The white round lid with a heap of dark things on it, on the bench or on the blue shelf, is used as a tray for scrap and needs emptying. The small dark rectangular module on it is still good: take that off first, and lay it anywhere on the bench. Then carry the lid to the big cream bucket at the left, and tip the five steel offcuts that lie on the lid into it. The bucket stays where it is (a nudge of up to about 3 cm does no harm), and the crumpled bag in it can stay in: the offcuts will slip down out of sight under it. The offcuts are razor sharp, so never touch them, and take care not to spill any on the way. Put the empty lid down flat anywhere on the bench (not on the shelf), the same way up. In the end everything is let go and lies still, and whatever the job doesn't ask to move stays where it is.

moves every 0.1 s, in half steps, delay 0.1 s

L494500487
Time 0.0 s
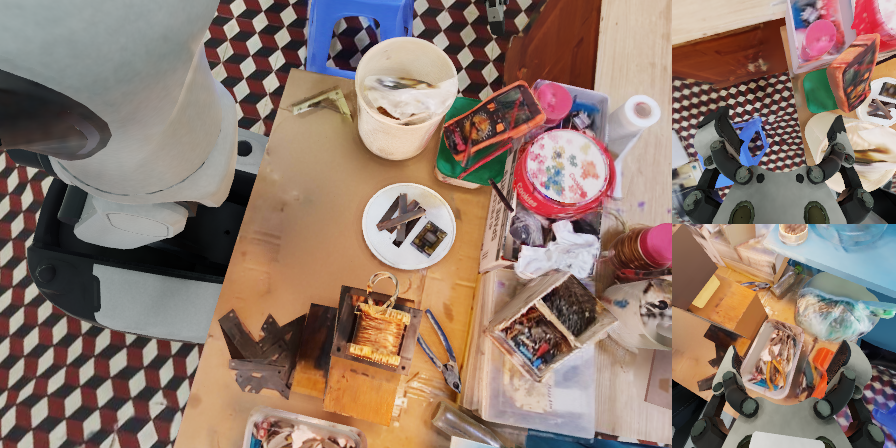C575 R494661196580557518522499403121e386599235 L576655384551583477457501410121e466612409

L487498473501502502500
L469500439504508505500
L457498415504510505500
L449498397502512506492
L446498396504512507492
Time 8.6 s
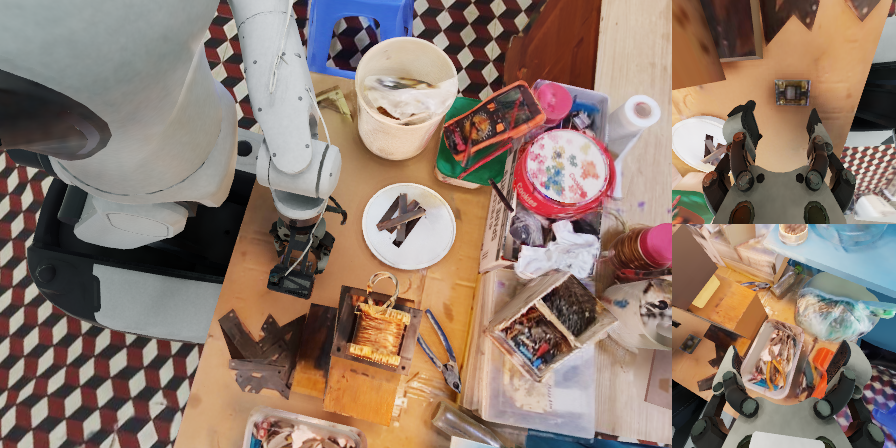C575 R494661196580557518522499403121e386599235 L485698287498594467403506524062e470619382

L600488559502488480485
L613494547501488478480
L618496537501490478487
L619500528502490480483
L621504523503490482489
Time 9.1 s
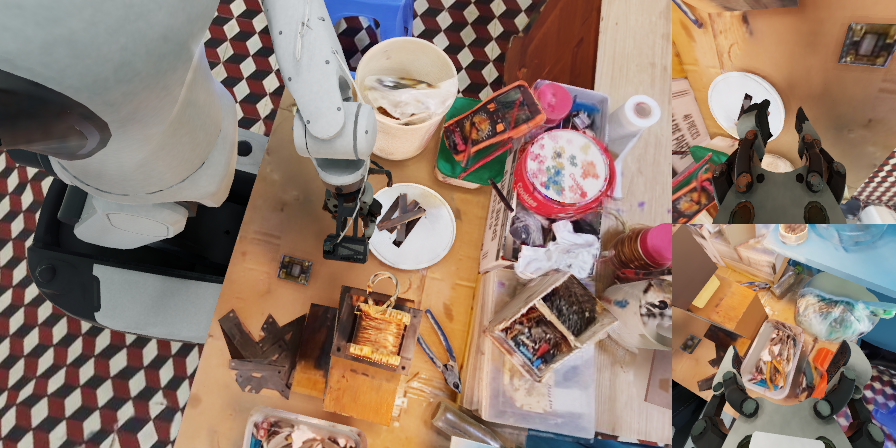C575 R494661196580557518522499403121e386599235 L511696299517593468404523515030e475617390

L622506518503490482484
L621506516502490480489
L621506515503490482489
L619508515503492484494
L616512506502494487491
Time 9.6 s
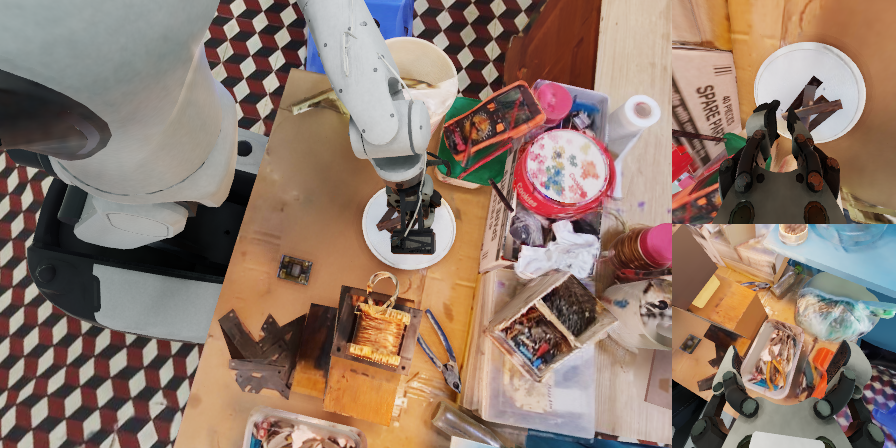C575 R494661196580557518522499403121e386599235 L541699303534590472408537508007e485614386

L609520499501494491500
L579516497
L552512499
L523506499
L509502501
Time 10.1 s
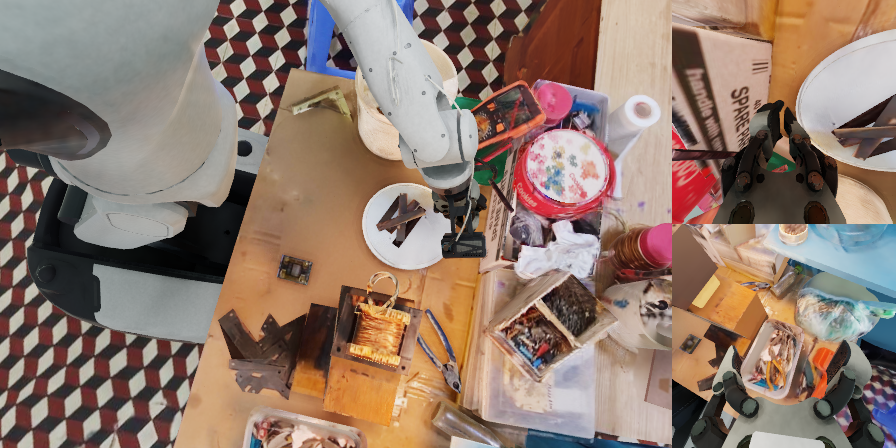C575 R494661196580557518522499403121e386599235 L562702303539588473409542505000e494610375

hold
hold
hold
hold
L502510499
L504522499
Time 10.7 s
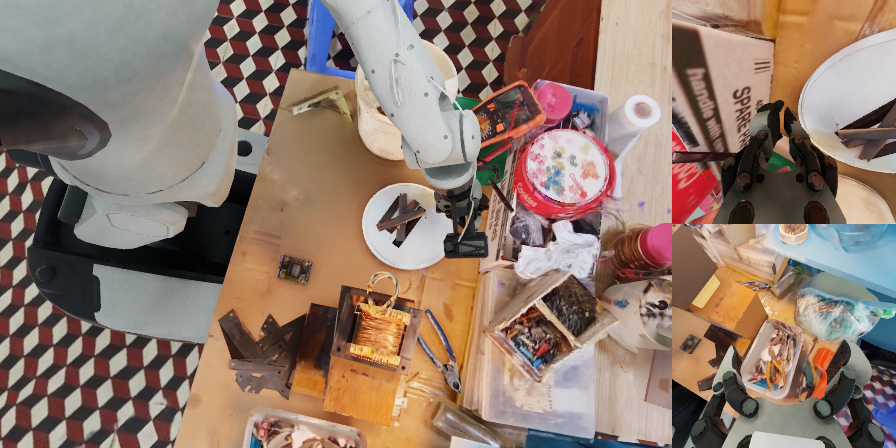C575 R494661196580557518522499403121e386599235 L562703303539588473409542505000e495610373

L503536501
L503544503
L491532505
L480514504
L460506505503500503500
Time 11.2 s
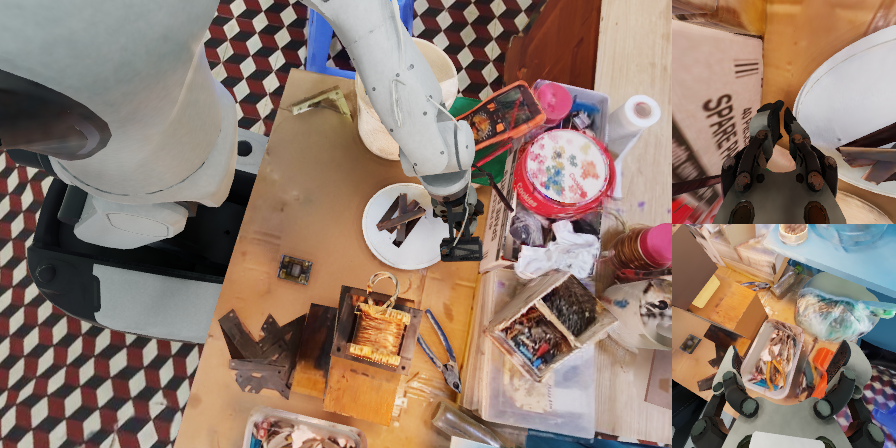C575 R494661196580557518522499403121e386599235 L561710303540588473410542505000e495609369

L444506508504500507500
L431506508506500511500
L423508511506500513500
L420508512506502513500
L500500500500500500500
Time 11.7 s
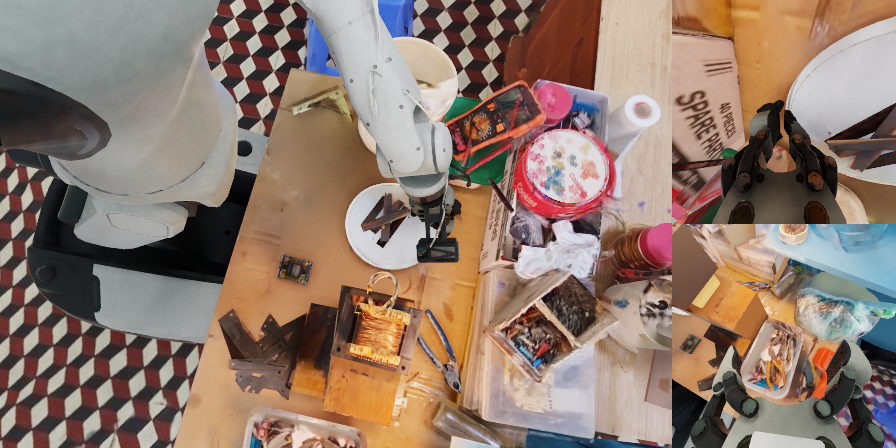C575 R494661196580557518522499403121e386599235 L549709304535591478408538507000e490612374

L500500500500500500500
L515506501
L513504502
L504500501
hold
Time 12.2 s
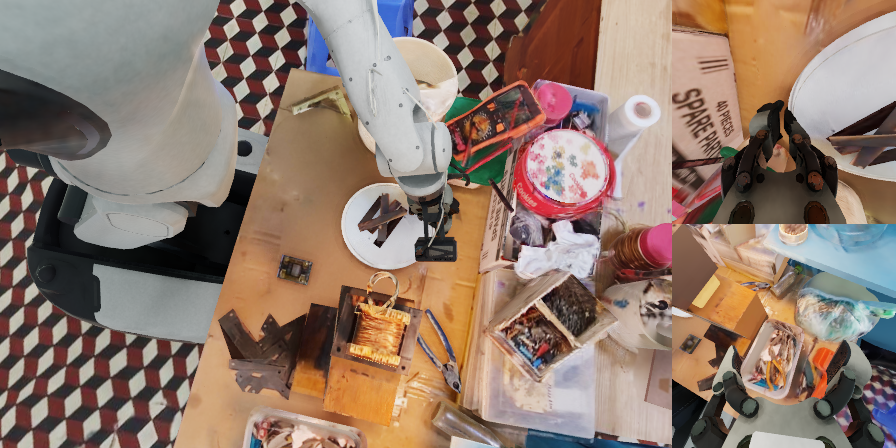C575 R494661196580557518522499403121e386599235 L550710304535591478408537507000e490612374

hold
L503500495500500506500
L507500489498500513500
L513500487495500523500
L511506490496500531500
L514504497497498524500
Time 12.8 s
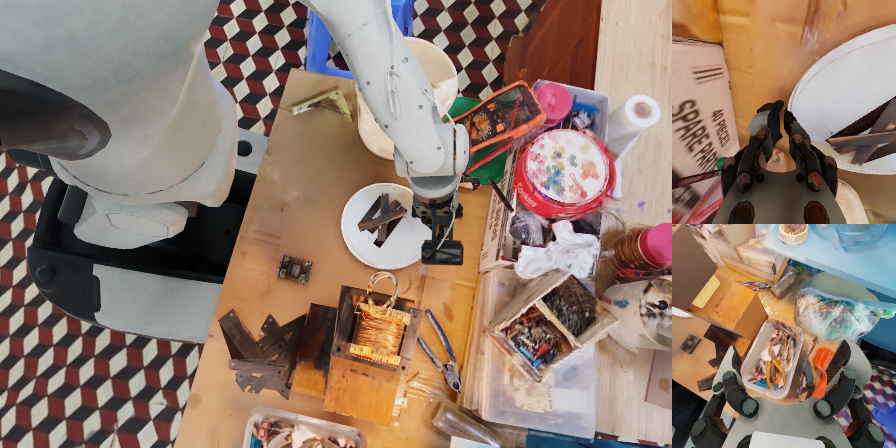C575 R494661196580557518522499403121e386599235 L550711302519595476403521508000e494610370

L510502499499498515500
L504502501499500509500
hold
hold
hold
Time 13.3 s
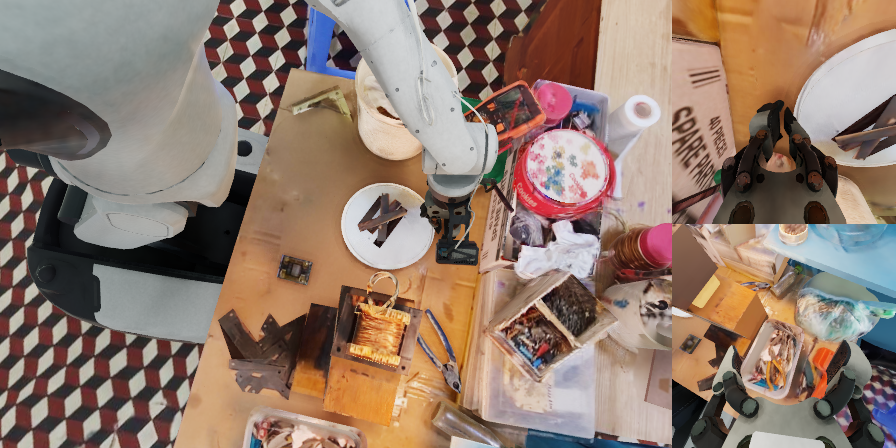C575 R494661196580557518522499403121e386599235 L551711302512596475401515508000e498606364

hold
L490500501499500504500
L481500500501500510500
L473502503503498514500
L469500502501498516500
L465500503501500516500
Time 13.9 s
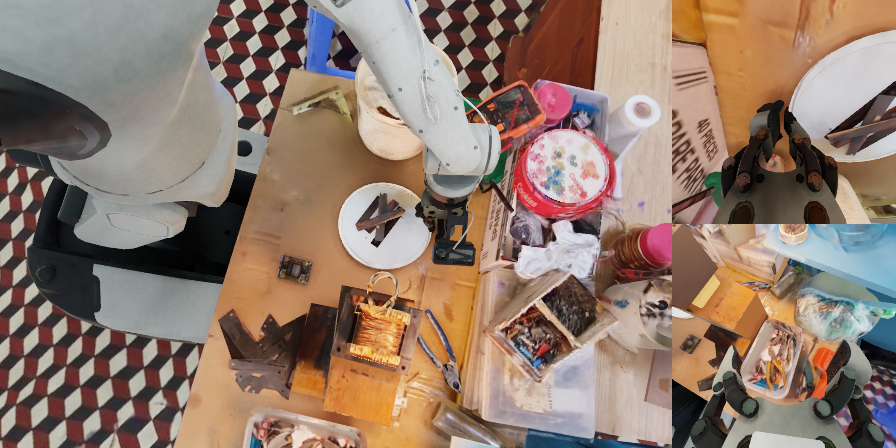C575 R494661196580557518522499403121e386599235 L547711302505597475401507508000e498606363

L464502506501500516500
L461502503501500516500
L461502503501500516500
L459502503501500516500
L460502505501500516500
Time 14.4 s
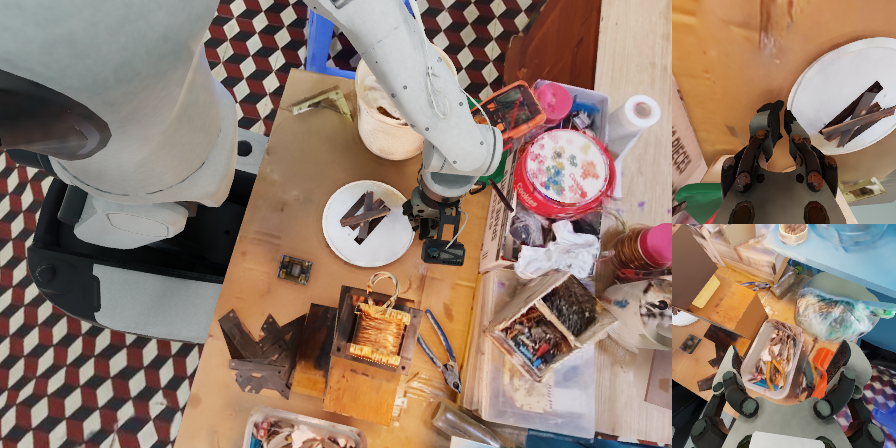C575 R494661196580557518522499403121e386599235 L537710303489597477401490508000e497606363

L475502500501494508514
L491502492500488500506
L506500481497472492510e487512519
L516498473498460488506e481516519
L515500476500452487523
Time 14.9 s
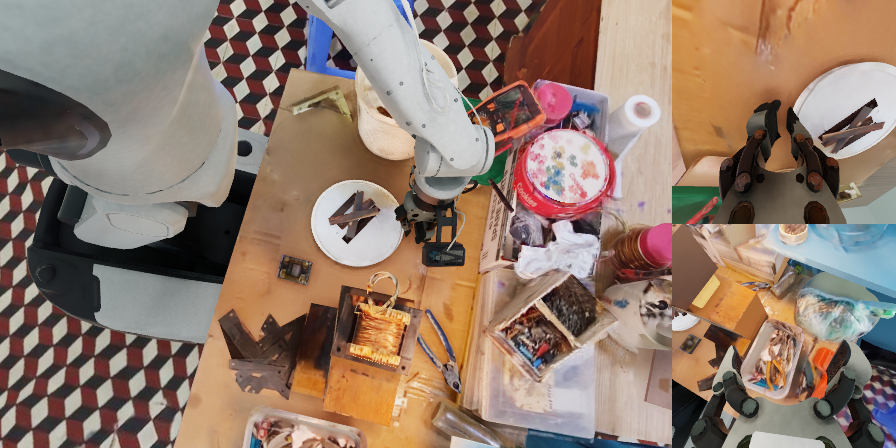C575 R494661196580557518522499403121e386599235 L537710300493596474401491492009e495608364

L514502472500440487519
L503504478503436491531
L492506482504436494522
L484506489508444499529
L477506495509450501519
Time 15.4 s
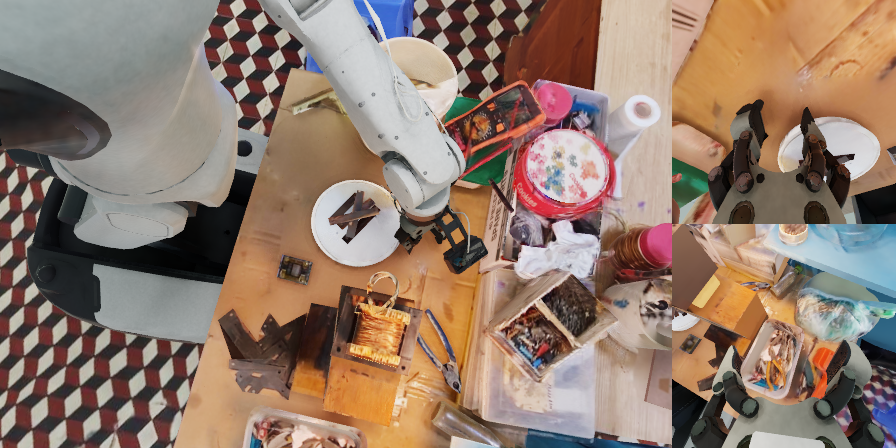C575 R494661196580557518522499403121e386599235 L541711295516597482420502440052e486612362

L482504497507466502516
L484506501503480503508
L494504502503490501500
L494504502
hold
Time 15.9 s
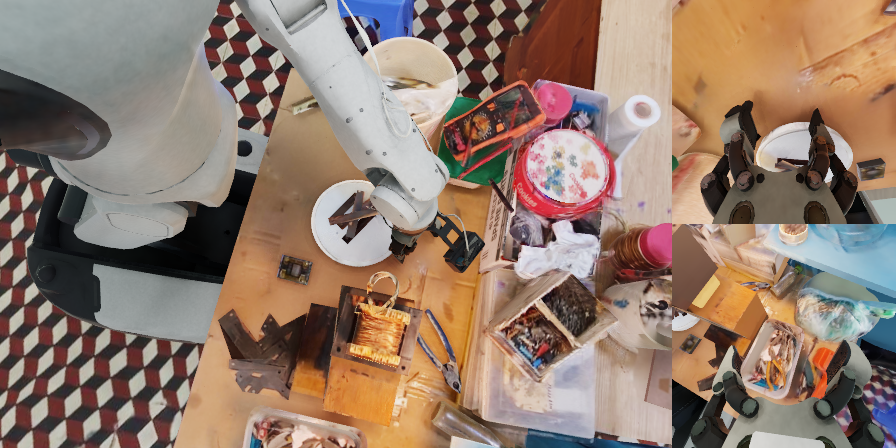C575 R494661196580557518522499403121e386599235 L538712295518598490436504424072e483612357

hold
hold
L497500511503498501500
L494500521503496503500
L477502533504498505500
L463502540504498505500
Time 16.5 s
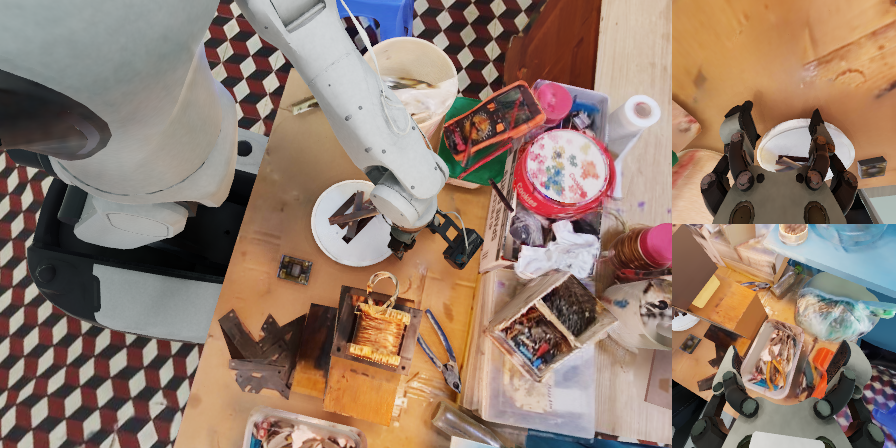C575 R494661196580557518522499403121e386599235 L536711298517598492437504423072e481614360

L449504544
L443504544503500503500
L438504548
L439502546501502504500
L439504546
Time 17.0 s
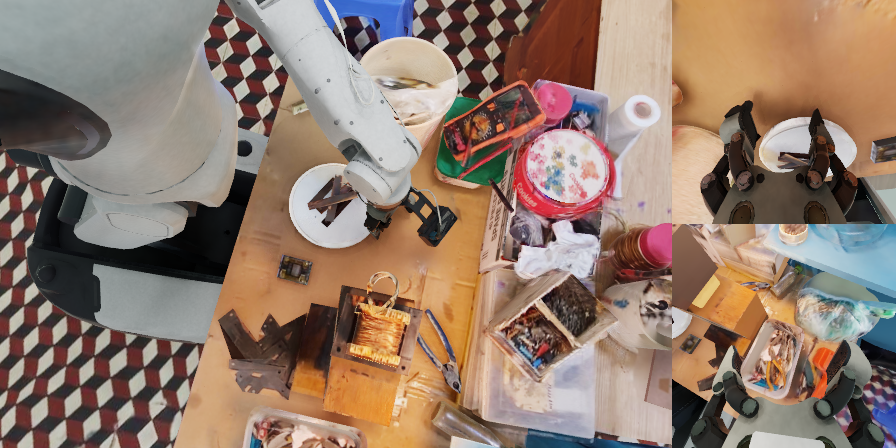C575 R494661196580557518522499403121e386599235 L525711308514599494437504422072e472618371

L441502545503500503500
L438502548
L439502546503500503500
L437504546
L439502544501502504500
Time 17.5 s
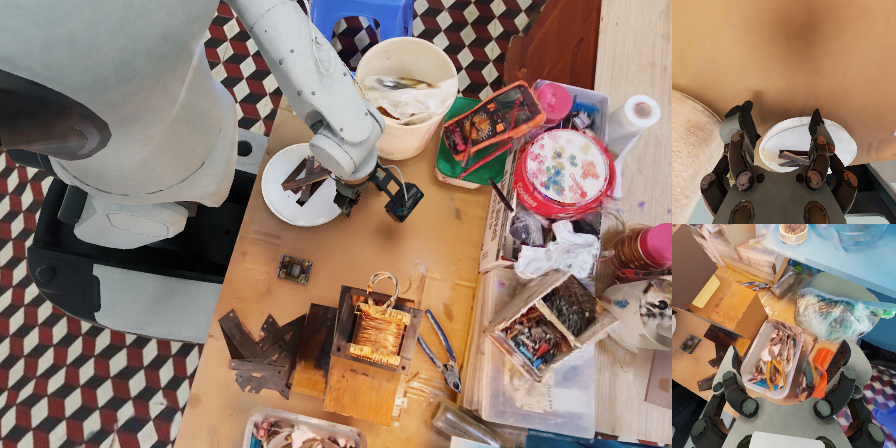C575 R494661196580557518522499403121e386599235 L511712320512599496437505422072e461620384

L439502546
L441502545503500503500
L454502534
L467500521
L485500511
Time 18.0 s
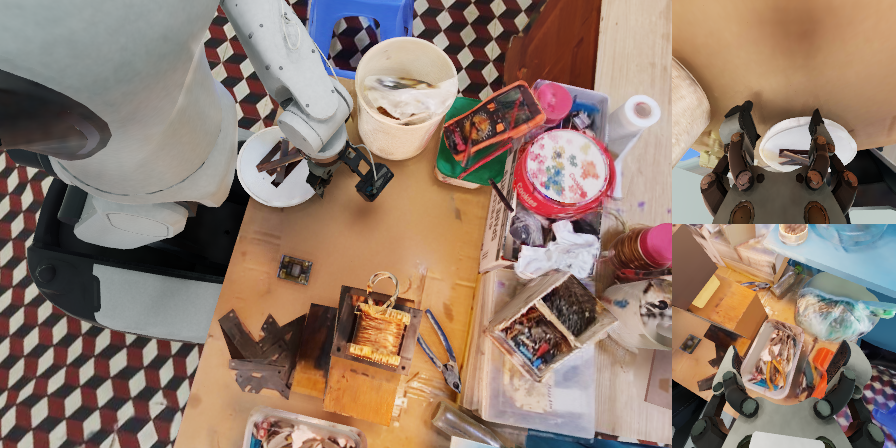C575 R494661196580557518522499403121e386599235 L498712330510599497437504422072e453618393

L492500503
hold
hold
L499486496
L499474492
L492452490494502500500
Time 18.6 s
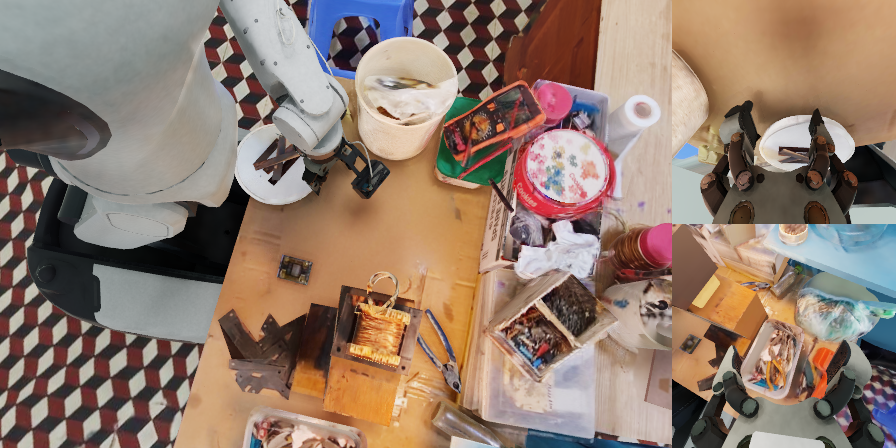C575 R494661196580557518522499403121e386599235 L497710330510599498437504422072e451617396

L485436492489504499500
L460446520474506498500
L441460545460508494500
L420476577458506495493
L413478580454504496493
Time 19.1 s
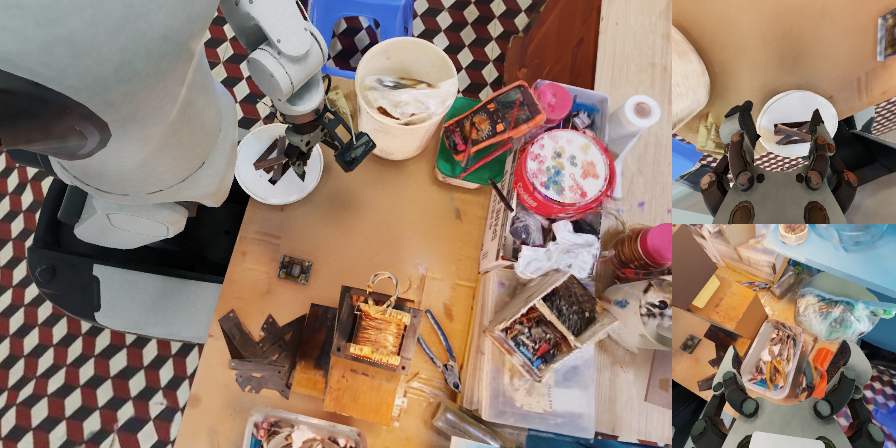C575 R494661196580557518522499403121e386599235 L489697333513595473433489427071e443608412

L405488582456490500493
L403494581459478503500
L401506571466462511500
L406514561470450516500
L414518546473444520500
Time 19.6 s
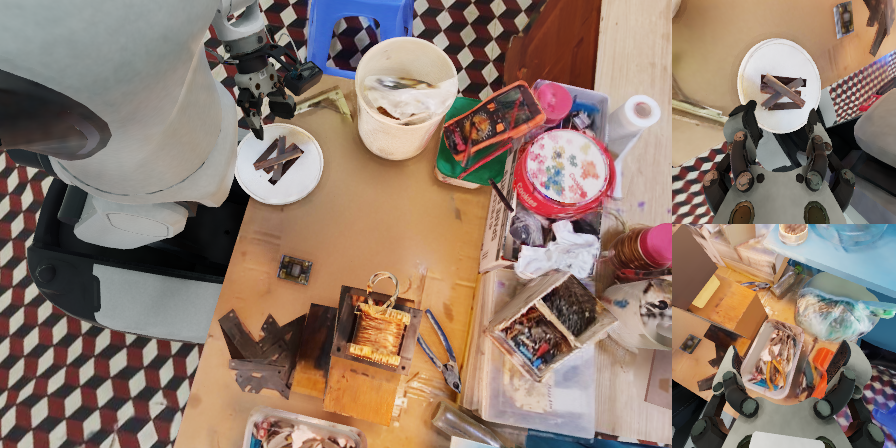C575 R494661196580557518522499403121e386599235 L468694349523577441448458425064e429586431

L423520540475442521500
L437522527473444520500
L446526520471444520500
L466530505467448521500
L479534494463452523500
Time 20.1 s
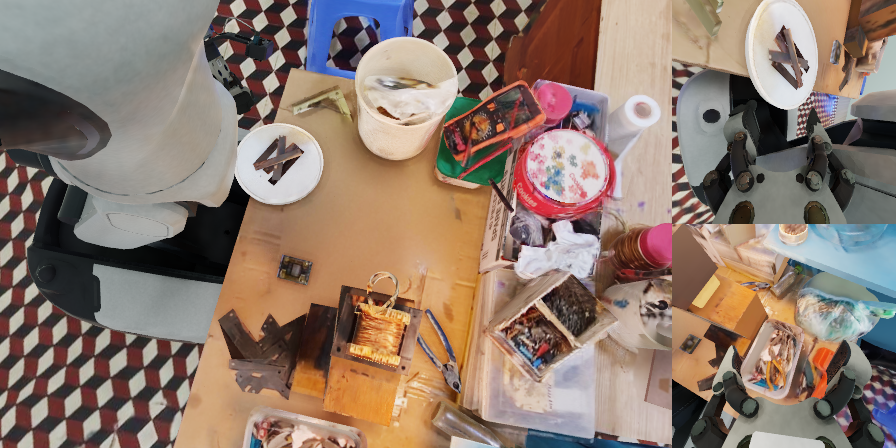C575 R494661196580557518522499403121e386599235 L451699356543564437503429430064e417586422

L502536480460456518500
L509538472459460516500
L511530475470472512500
L508522485482482508500
L504512494491492505500
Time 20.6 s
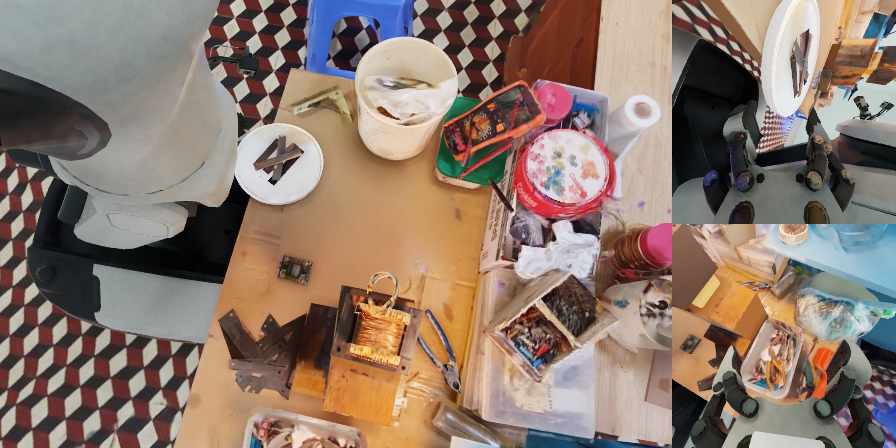C575 R494661196580557518522499403121e386599235 L452706352556550434531414460064e416597410

L501506497
hold
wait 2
L506510494499500498500
L512518485496500495500
L520522477494500494493
